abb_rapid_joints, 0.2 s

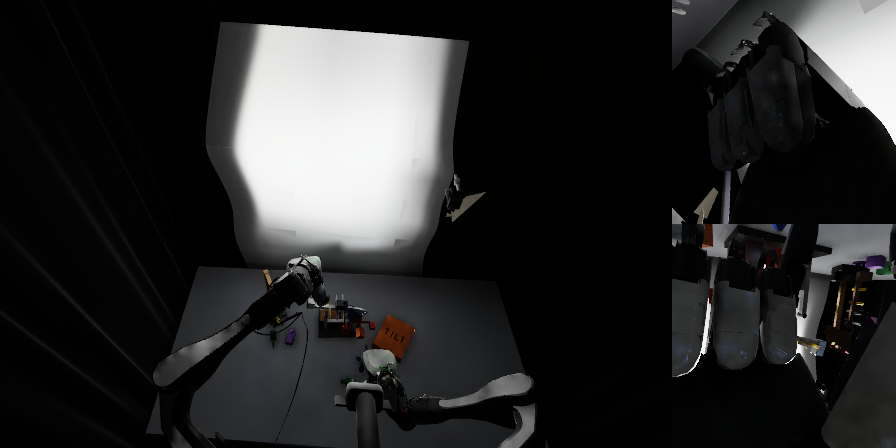R joints -48 -72 41 72 61 -106, 355 -52 38, 3 64 -77, -100 7 2, 46, tips 30 112 76, 33 40 82, 25 75 10, 40 75 -2, 55 74 -17. L joints -13 -73 69 38 65 -3, 501 84 274, -2 -78 -62, 95 18 -26, 38, tips 34 -106 71, 35 -42 73, 16 -73 11, 30 -72 -4, 44 -72 -18. Camera -44 45 1166, 68 1 -73, 5 -100 3
T_ROB_R: MoveAbsJ [-48.1,-72.3,41.4,71.6,61.4,-105.7], vmax, fine, tool0;
T_ROB_R: g_MoveTo 45.5;
T_ROB_R: Set_thumb [29.8,111.5,76.0];
T_ROB_R: Set_index [32.6,40.0,82.0];
T_ROB_R: Set_middle [24.9,74.8,9.9];
T_ROB_R: Set_ring [40.1,74.7,-1.7];
T_ROB_R: Set_little [55.1,74.2,-17.4];
T_ROB_L: MoveAbsJ [-13.2,-73.2,68.5,37.9,65.1,-2.6], vmax, fine, tool0;
T_ROB_L: g_MoveTo 38.0;
T_ROB_L: Set_thumb [33.9,-105.5,70.6];
T_ROB_L: Set_index [34.6,-41.7,73.0];
T_ROB_L: Set_middle [16.3,-72.8,11.0];
T_ROB_L: Set_ring [30.4,-72.4,-3.6];
T_ROB_L: Set_little [44.0,-71.9,-17.7];

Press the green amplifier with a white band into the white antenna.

T_ROB_R: MoveAbsJ [-47.4,-73.5,41.3,73.4,62.1,-106.1], vmax, fine, tool0;
T_ROB_R: g_MoveTo 43.8;
T_ROB_R: Set_thumb [29.8,111.3,76.0];
T_ROB_R: Set_index [32.6,40.5,81.9];
T_ROB_L: g_MoveTo 42.7;
T_ROB_L: Set_index [34.6,-41.9,72.9];
